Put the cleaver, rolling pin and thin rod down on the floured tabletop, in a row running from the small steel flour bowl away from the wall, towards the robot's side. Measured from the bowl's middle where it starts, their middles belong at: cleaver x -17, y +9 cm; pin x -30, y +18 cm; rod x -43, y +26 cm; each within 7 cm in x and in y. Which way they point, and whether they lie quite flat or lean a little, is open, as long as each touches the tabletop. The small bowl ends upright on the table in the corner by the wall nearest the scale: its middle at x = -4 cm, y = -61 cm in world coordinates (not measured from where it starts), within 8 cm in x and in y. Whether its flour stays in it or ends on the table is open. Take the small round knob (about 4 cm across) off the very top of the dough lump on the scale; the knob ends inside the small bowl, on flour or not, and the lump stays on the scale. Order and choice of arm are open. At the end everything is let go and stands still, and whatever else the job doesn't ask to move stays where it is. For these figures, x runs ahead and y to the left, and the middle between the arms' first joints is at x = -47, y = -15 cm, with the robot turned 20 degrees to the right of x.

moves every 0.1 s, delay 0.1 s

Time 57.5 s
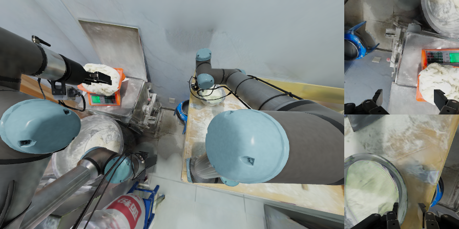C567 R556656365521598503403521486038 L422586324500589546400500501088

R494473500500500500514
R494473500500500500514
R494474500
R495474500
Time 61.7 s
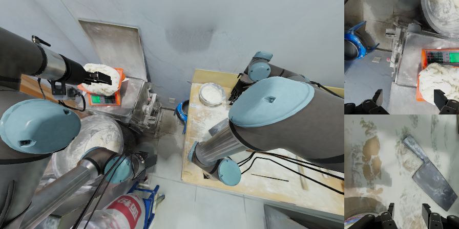C567 R613657337489594467481465408052 L422586324500589546400500501088

R534507464501475524500
R533506464503476523500
R530506465504477523500
R528505466505478523500
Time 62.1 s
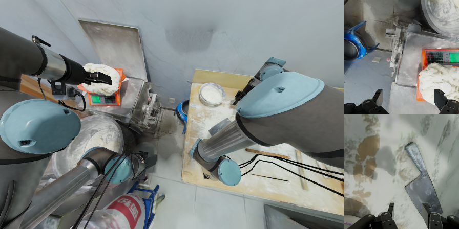C567 R620658330479591464504464407052 L422586324500589546400500501088

R526505467506479522500
R524504468507480521500
R522503469508481520500
R520503471509483519500
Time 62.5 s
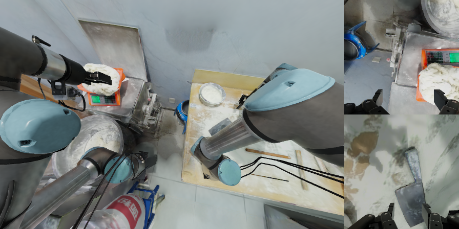C567 R627659322469588464527472408052 L422586324500589546400500501088

R518503472509484518500
R516503474509485517500
R513503476508487516500
R511502478508488514500
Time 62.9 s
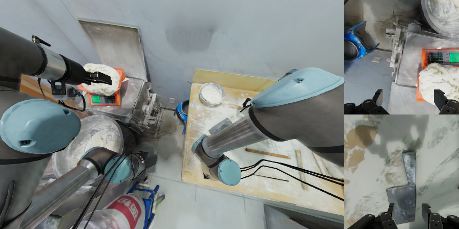C567 R631659316461586466543484411052 L422586324500589546400500501088

R509502481507490512500
R508502483506491511500
R507502486506493509500
R505502489504494507500
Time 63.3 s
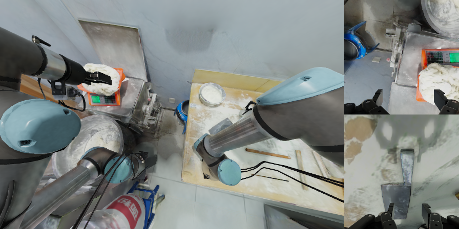C567 R634659311456583467552494415052 L422586324500589546400500501088

R504501492503496505500
R502501495502498503500
R501501497
R501501499
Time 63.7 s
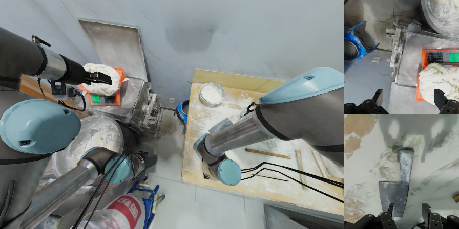C567 R635659309453582468556499417052 L422586324500589546400500501088

R500501499
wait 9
R499506500
R497512499
R496517498
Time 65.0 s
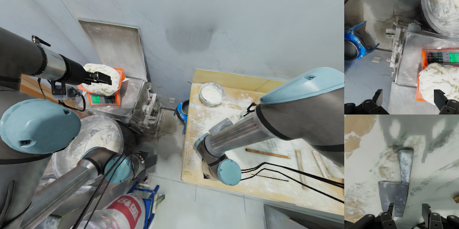C567 R635660308452582468556500417052 L422586324500589546400500501088

R495521497
R495522497
R494523497
R494523497
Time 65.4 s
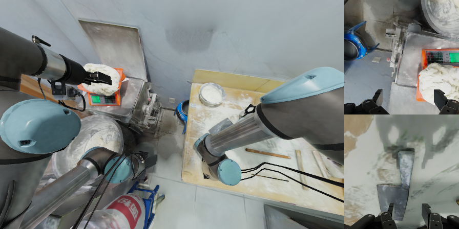C567 R634665308452582468556500417052 L422586324500589546400500501088

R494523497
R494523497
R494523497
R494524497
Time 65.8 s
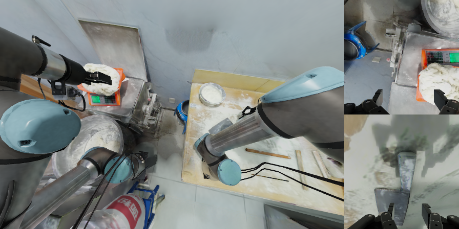C567 R633670307452582468556500417052 L422586324500589546400500501088

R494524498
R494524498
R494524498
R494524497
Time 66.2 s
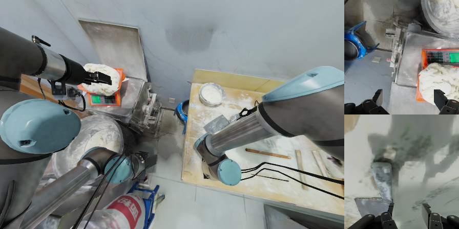C567 R631676306452582468556500417052 L422586324500589546400500501088

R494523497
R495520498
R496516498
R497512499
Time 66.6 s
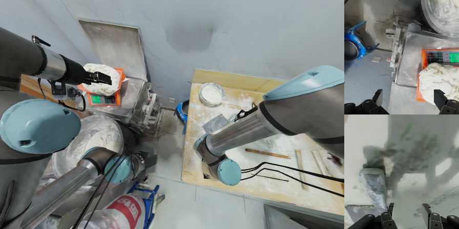C567 R630681305452582468556500417052 L422586324500589546400500501088

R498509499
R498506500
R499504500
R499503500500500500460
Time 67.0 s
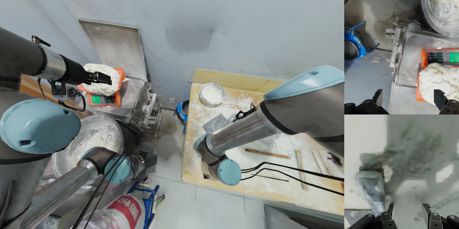C567 R629684305452582468556500417052 L422586324500589546400500501088

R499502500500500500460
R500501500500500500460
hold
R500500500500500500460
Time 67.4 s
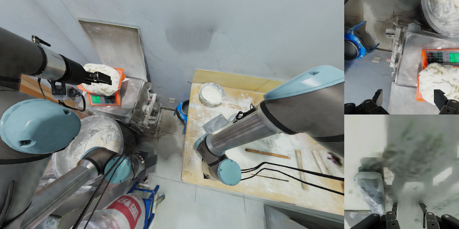C567 R629684305452582468556500417026 L422586324500589546400500501088

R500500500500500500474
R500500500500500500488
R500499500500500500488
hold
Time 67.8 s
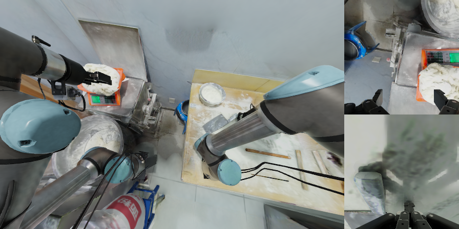C567 R629684305452582468556500417001 L422586324500589546400500501088

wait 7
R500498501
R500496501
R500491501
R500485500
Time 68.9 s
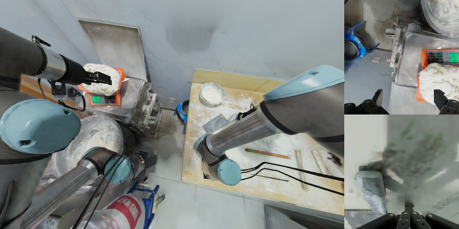C567 R629684305452582468556500417000 L422586324500589546400500501088

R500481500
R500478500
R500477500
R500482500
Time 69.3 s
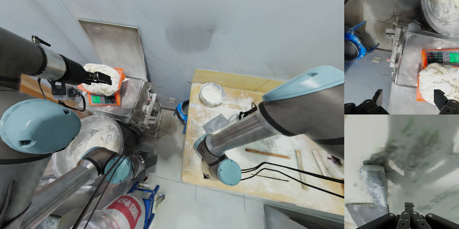C567 R629680305452582468556500417000 L422586324500589546400500501088

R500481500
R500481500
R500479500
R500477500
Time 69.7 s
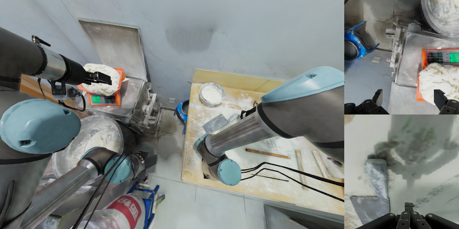C567 R629675305452582468556500417000 L422586324500589546400500501088

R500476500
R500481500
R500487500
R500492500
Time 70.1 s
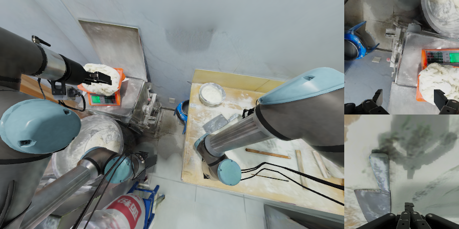C567 R629670305452582468556500417000 L422586324500589546400500501088

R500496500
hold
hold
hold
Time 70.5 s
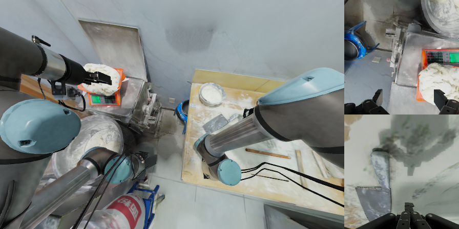C567 R629668305452582468556500417000 L422586324500589546400500501088

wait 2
R493501512
R479501533
R471501543
R474501538
R481501526
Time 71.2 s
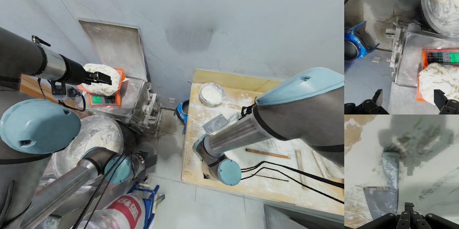C567 R625668311453582468556500417000 L422586324500589546400500501088

R489501515
R494501507
R497501503
R498501501
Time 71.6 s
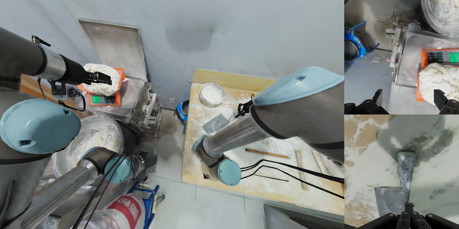C567 R622668316453582468556500417000 L422586324500589546400500501088

hold
hold
hold
hold
R499506499500500500540
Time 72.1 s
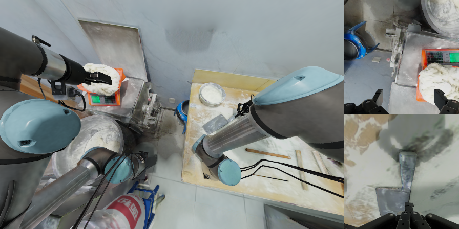C567 R621668316452582468556500417000 L422586324500589546400500501088

R498511498500500500540
R497517497500500500540
R496521497500500500540
R495522497500500500540
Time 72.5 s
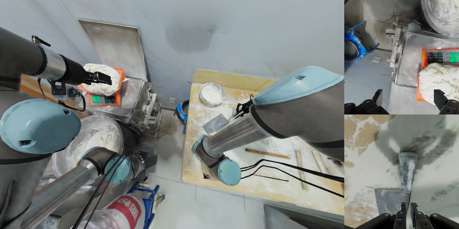C567 R621670316452582468556500417019 L422586324500589546400500501088

R495523497500500500526
R494523497500500500513
R494524496500500500512
R494524496
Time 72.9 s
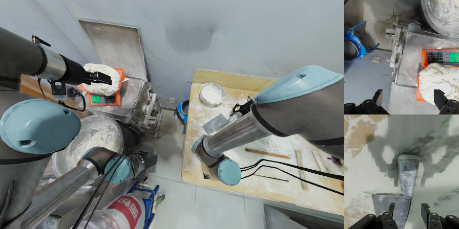C567 R620676315452582468556500417051 L422586324500589546400500501088

R494524496
R495520497
R496517498
R497513498
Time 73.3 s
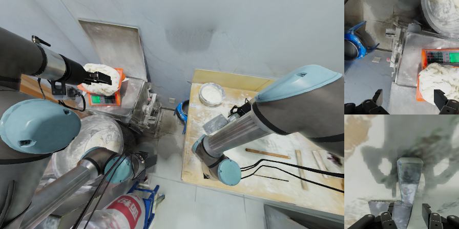C567 R619681314452582468556500417052 L422586324500589546400500501088

R498509499
R498506499
R498504499
R499503499500500500460
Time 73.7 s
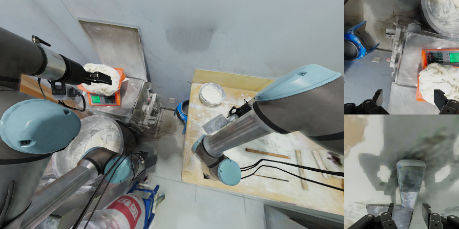C567 R618684314452582468556500417052 L422586324500589546400500501088

R499502500500500500460
R500501500500500500460
hold
R500500500500500500460
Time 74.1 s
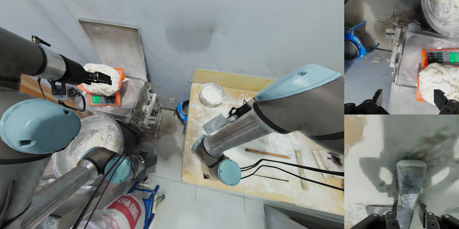C567 R618684314452582468556500417033 L422586324500589546400500501088

R500500500500500500474
R500500500500500500476
R500500500500500500476
R500500500500500500476
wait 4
R500498500
R500496500
R500490500
R500484500
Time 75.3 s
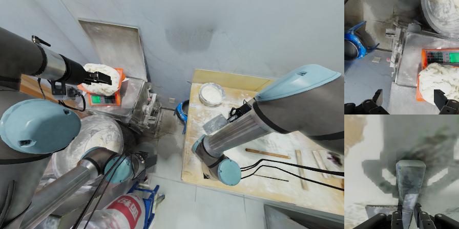C567 R618684314452582468556500417024 L422586324500589546400500501088

R500479500
R501476500
R501475500
R501480501
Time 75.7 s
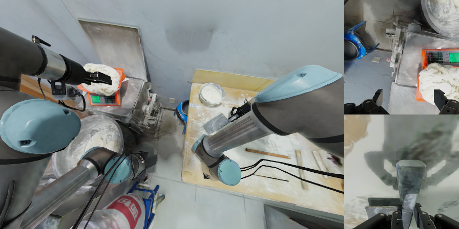C567 R618680314452582468556500417024 L422586324500589546400500501088

R501479501
R501479501
R501477500
R500475500
